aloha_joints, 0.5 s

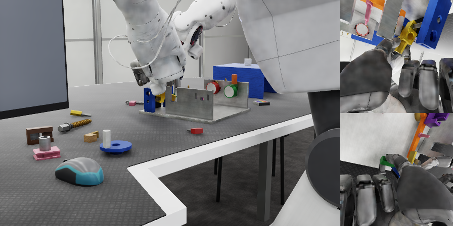R joints 97 -11 -37 60 -48 24 -22, 493 -49 42, -42 -1 -91, -90 6 42, 12, tips -47 -87 192, -47 -108 194, -28 -79 94, -8 -80 88, 11 -86 81. L joints 82 -39 -29 91 -86 -45 -26, 476 21 84, 27 -60 -75, 96 11 25, 13, tips -46 88 187, -46 112 189, -26 85 90, -5 87 85, 13 92 75. Camera -397 926 251, 67 -72 -20, -73 -68 0
[1.423, -0.677, -0.509, 1.594, -1.500, -0.790, -0.460, 0.14, -0.046, 0.088, 0.187, -0.046, 0.112, 0.189, -0.026, 0.085, 0.090, -0.005, 0.087, 0.085, 0.013, 0.092, 0.075, 1.695, -0.195, -0.653, 1.040, -0.844, 0.421, -0.379, 0.13, -0.047, -0.087, 0.192, -0.047, -0.108, 0.194, -0.028, -0.079, 0.094, -0.008, -0.080, 0.088, 0.011, -0.086, 0.081]

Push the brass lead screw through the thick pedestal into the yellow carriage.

[1.430, -0.689, -0.510, 1.610, -1.503, -0.786, -0.464, 0.33, -0.050, 0.080, 0.190, -0.048, 0.119, 0.191, -0.026, 0.085, 0.090, -0.005, 0.087, 0.085, 0.013, 0.092, 0.075, 1.705, -0.199, -0.650, 1.052, -0.836, 0.420, -0.378, 0.30, -0.051, -0.079, 0.196, -0.048, -0.111, 0.195, -0.028, -0.079, 0.094, -0.008, -0.080, 0.088, 0.011, -0.086, 0.081]
